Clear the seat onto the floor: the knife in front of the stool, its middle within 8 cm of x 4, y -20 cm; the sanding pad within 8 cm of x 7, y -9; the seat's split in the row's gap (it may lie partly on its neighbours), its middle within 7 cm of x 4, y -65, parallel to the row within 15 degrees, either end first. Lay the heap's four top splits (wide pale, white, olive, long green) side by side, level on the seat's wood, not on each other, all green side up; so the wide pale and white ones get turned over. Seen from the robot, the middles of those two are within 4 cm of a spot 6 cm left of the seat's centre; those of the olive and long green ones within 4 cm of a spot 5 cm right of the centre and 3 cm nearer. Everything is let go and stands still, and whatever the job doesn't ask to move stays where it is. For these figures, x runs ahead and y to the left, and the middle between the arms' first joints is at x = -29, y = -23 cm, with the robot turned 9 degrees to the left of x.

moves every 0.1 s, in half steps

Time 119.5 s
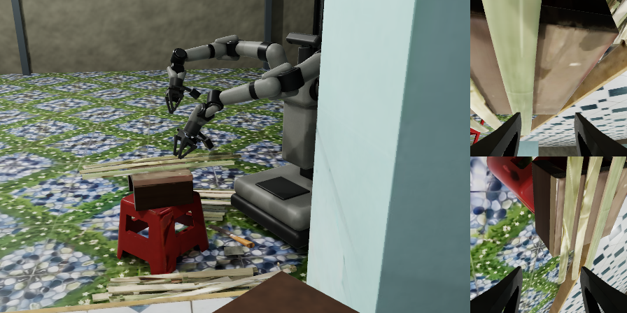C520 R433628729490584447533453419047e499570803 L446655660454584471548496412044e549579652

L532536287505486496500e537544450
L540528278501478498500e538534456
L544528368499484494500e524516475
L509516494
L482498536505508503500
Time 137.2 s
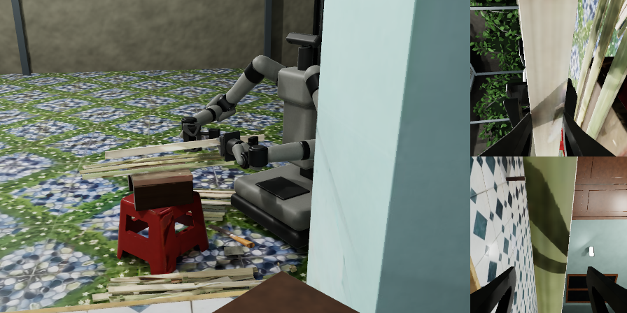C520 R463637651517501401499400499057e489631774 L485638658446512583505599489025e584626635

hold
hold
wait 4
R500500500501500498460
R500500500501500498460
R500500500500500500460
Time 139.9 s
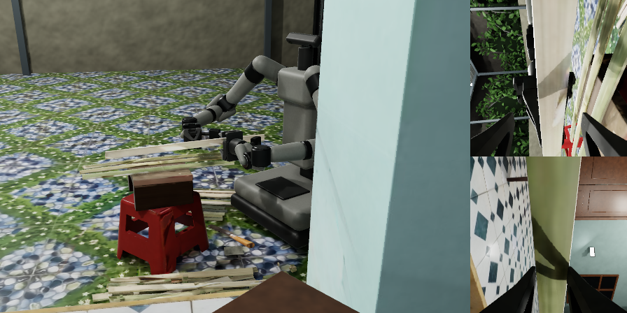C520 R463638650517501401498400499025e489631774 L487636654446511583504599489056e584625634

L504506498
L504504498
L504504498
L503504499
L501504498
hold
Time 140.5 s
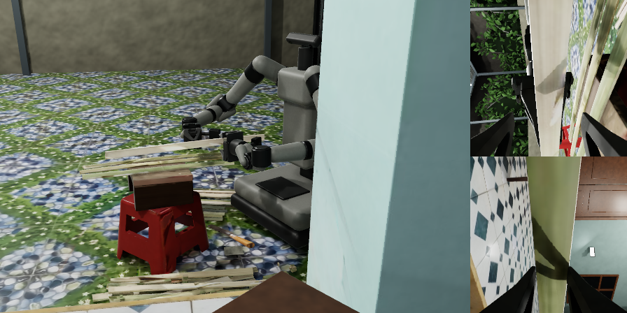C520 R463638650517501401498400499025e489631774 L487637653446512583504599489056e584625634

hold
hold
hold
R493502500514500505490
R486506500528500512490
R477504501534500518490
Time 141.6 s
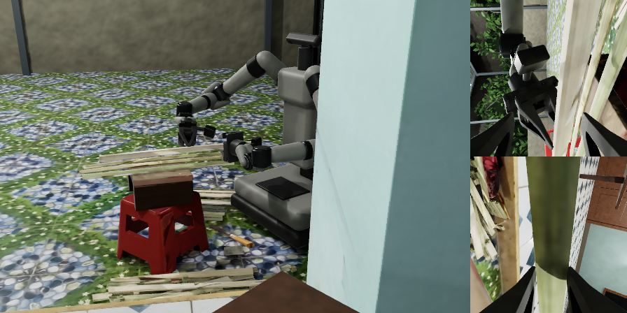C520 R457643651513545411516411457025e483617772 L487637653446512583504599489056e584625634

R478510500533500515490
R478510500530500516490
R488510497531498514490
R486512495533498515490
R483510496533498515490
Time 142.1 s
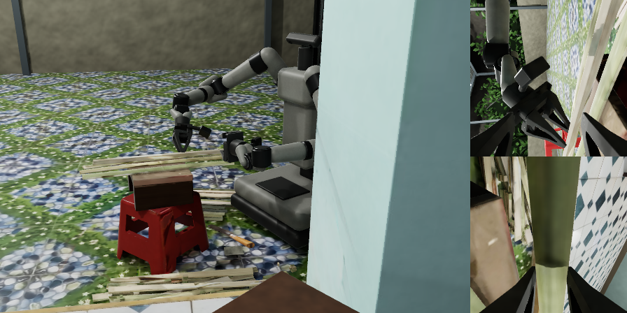C520 R451648652505570429525430433025e481609767 L487637653446512583504599489056e584625634

R485510494532498517490
R486512495532498517490
R486514495532498517490
R485516494533500515490
R485516494533500515490
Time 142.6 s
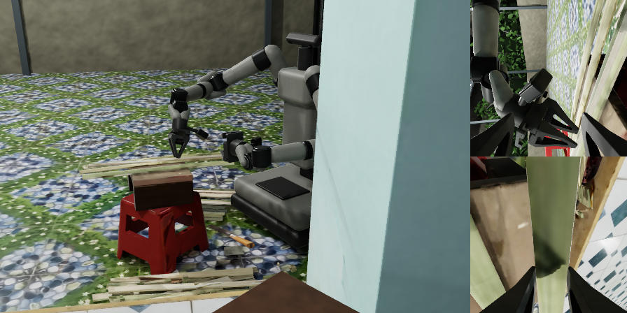C520 R446653653495588452532456416025e481603757 L487637653446512583504599489056e584625634

R487516494533498515490
R486516495532498517490
R485516494534498518490
R486518495535498516490
R488518492533498515490
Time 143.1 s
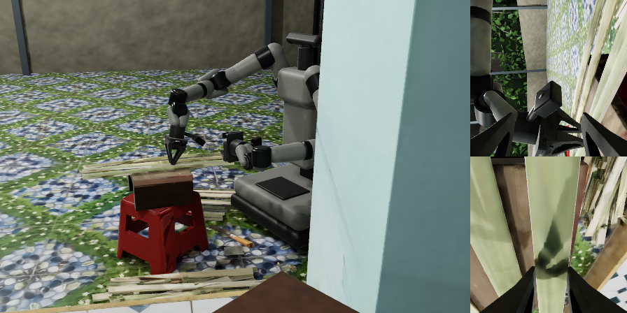C520 R441659654482597481535488407025e483599743 L487637653446512583504599489056e584625634

R488518492533498515490
R497510491519498511490
R503506488
R502510494
R498516499
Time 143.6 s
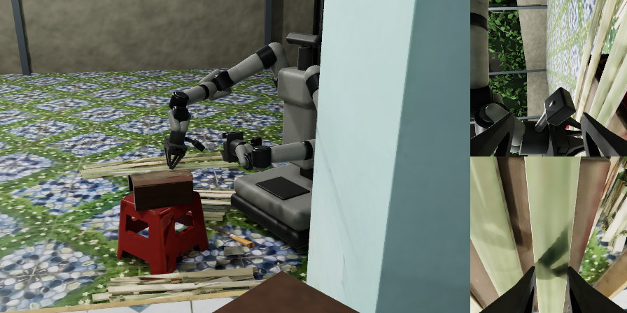C520 R440662653476597492536501407025e486598735 L487637653446512583504599489056e584625634

R499518497
R499514497
R502512497
R502510497
R501510496
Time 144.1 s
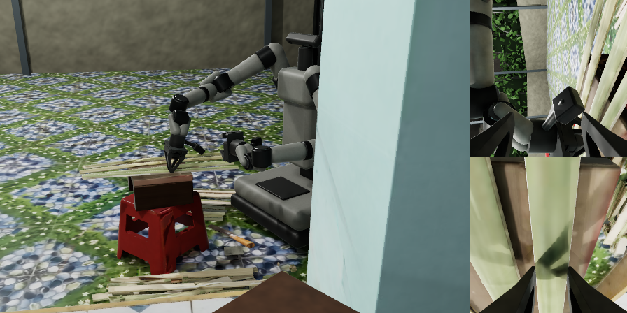C520 R440665653476597492536501407025e486599734 L487637653446512583504599489056e584625634

R501512496
R501508496
R502506497
R501504498
R501504498
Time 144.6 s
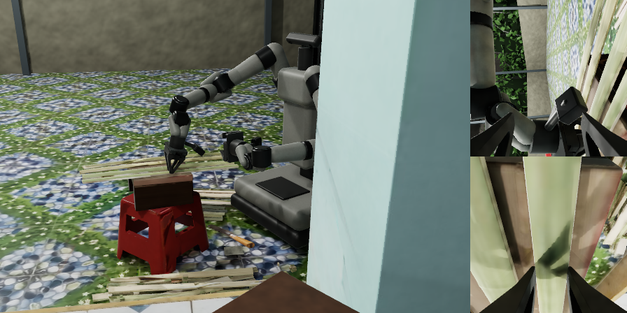C520 R440666653476597492536501407025e486599734 L487637653446512583504599489056e584625634

R502504497
R502504497
R502504497
R503504499
hold
hold
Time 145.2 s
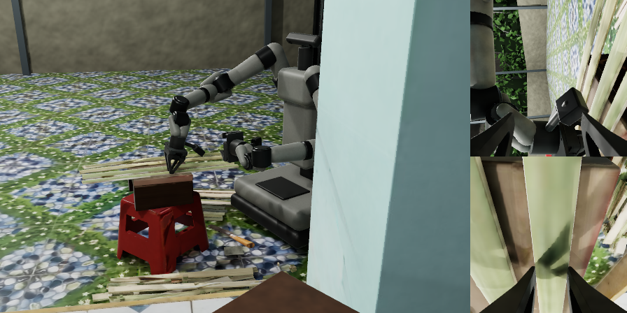C520 R440666653476597492536501407025e486599734 L487637653446512583504599489056e584625634

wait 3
R502478501501500498518
R502452501501500498518
R496456502502500501517
R487466501
R491484503
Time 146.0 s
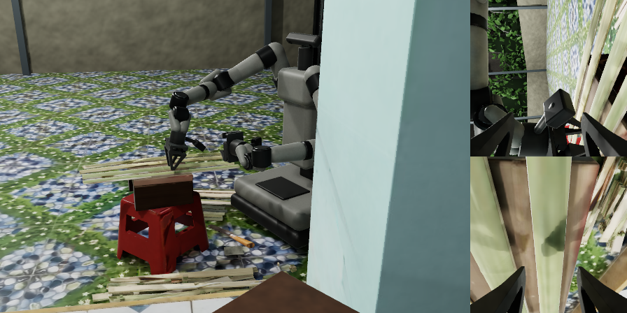C520 R441662652478597491536500407042e486597734 L487637653446512583504599489056e584625634

R495490504
R493490503
R492492504
R496492502
R496494502
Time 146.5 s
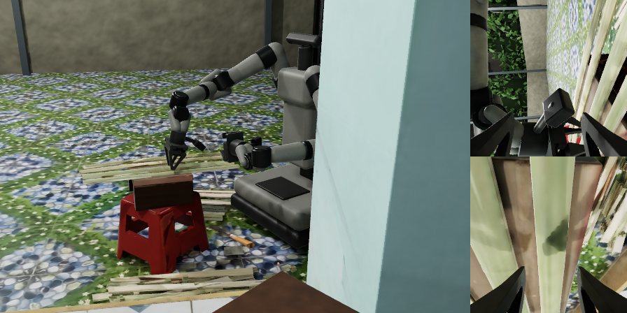C520 R440661653477597492536501407042e486597734 L487637653446512583504599489056e584625634

R496496502
hold
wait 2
R495496504499500502500e498498506
R483492515496498502500e493492517
R467484531492496504500e489480534
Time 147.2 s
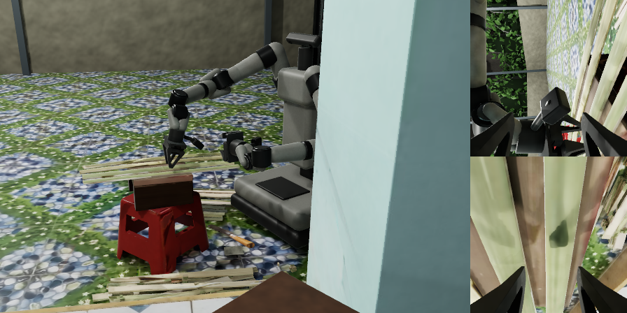C520 R438660655476597491537500407042e485595737 L487637653446512583504599489056e584625634

R453476550489494505500e485470550
R445466569488494507500e484460566
R440458588487494505500e487450579
R445454605486492503500e492442589
R451448621486494500500e501438598
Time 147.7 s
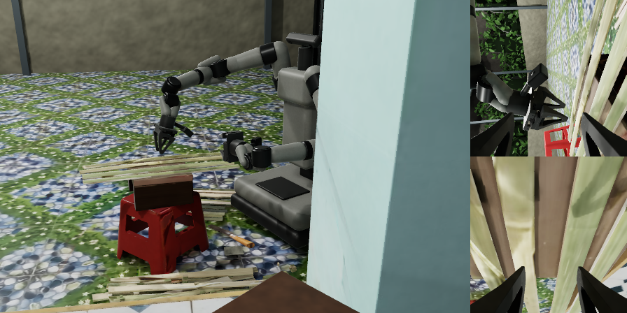C520 R426652674474594479544492410042e483585754 L487637653446512583504599489056e584625634

R465444633483496496500e511434604
R479440641481498492500e522434607
R494440644479500488500e531436606
R506440640479504485500e542442601
R519442632477506484500e549448594
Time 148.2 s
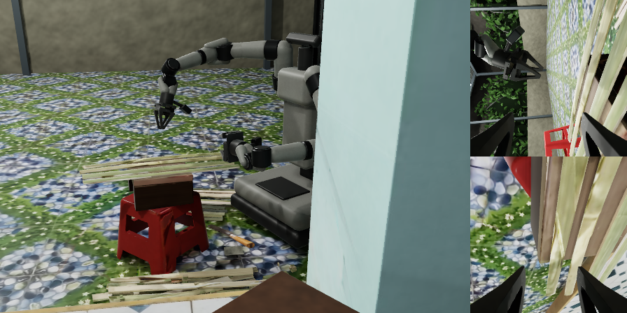C520 R425638708483591463542473414042e489570779 L487637653446512583504599489056e584625634

R530446615474506485500e553456585
R534452599476506486500e553464575
R532458577479508488500e546474560
R528466555482506490500e536482544
R520480531488502492500e522490525
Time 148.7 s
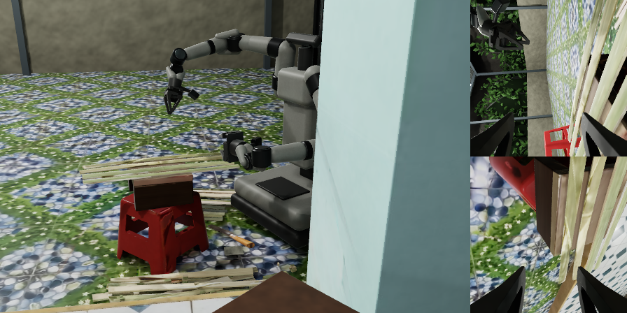C520 R431629729489585448534454418042e500563794 L487637653446512583504599489056e584625634

R509492511493500495500e509496508
R506500499
R505502496
R503502495
R502500497
R502500497
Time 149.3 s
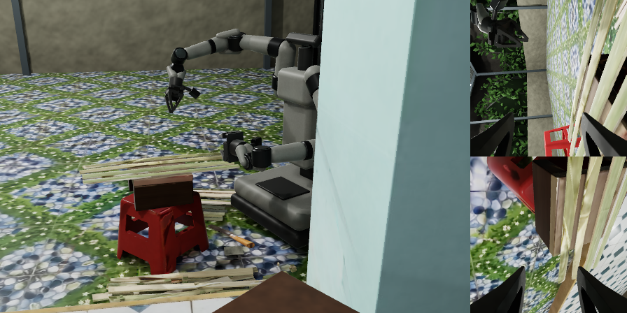C520 R432628730491584447534452419042e501562795 L487637653446512583504599489056e584625634

hold
hold
hold
hold
hold
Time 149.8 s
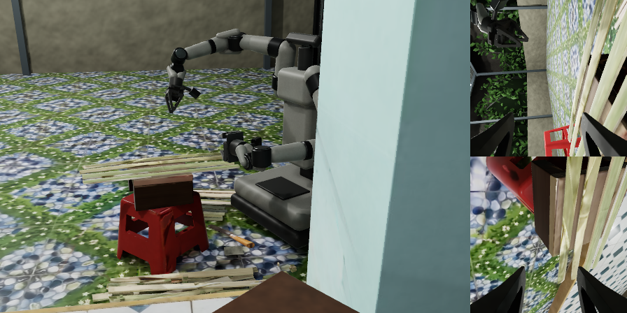C520 R433628730491584446534452419042e501562795 L487637653446512583504599489056e584625634

hold
hold
hold
hold
hold
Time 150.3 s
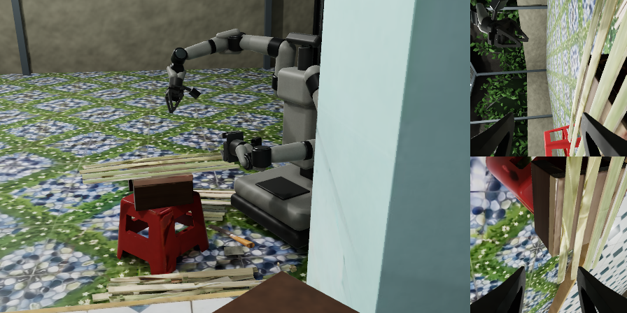C520 R433628729491584446534452419042e501562795 L487637653446512583504599489056e584625634

hold
hold
hold
hold
hold
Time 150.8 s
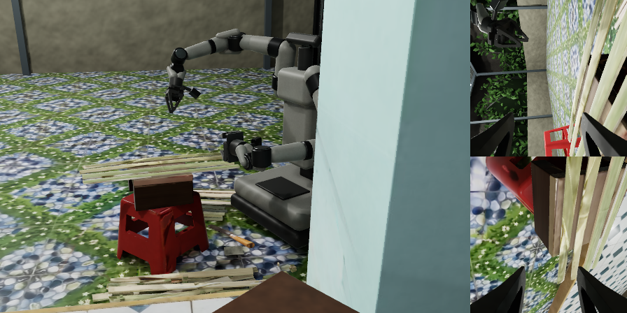C520 R433628729491584446534452419042e501562795 L487637653446512583504599489056e584625634

done
